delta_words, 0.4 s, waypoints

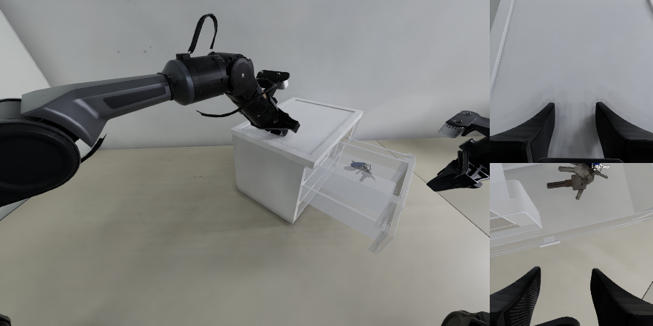R 415 280 285, -17 93 34, 85 -4 52, 45. L 76 218 431, 47 72 51, 73 0 -69, 39. Camera 462, -3 61 79, 100 4 0

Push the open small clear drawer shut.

R left 53 up 1 near 45 tipaway 6 ccw 11 tipright 2 open 1 L left 2 down 11 near 2 tipnear 1 tipleft 1 close 1
